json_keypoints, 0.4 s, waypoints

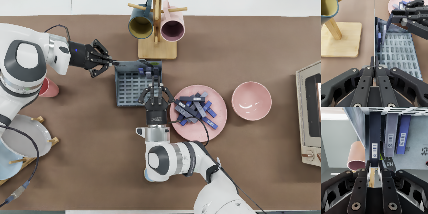R 626 13 115, 100 1 3, -1 100 -2, 18. L 683 158 132, 1 -77 -63, -100 -1 0, 3. Camera 439 -1 854, 12 0 -99, -1 -100 0
{"right": {"points": [506.2, 11.4, 111.0, 626.3, -5.9, 114.9, 625.9, 31.6, 114.1]}, "left": {"points": [681.9, 250.3, 208.4, 671.3, 157.4, 132.3, 694.6, 157.6, 132.3]}}

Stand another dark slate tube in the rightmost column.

{"right": {"points": [518.5, 11.1, 123.4, 638.2, 2.6, 113.3, 637.9, 22.8, 112.9]}, "left": {"points": [682.3, 251.5, 203.5, 672.0, 159.6, 126.3, 692.2, 159.7, 126.2]}}
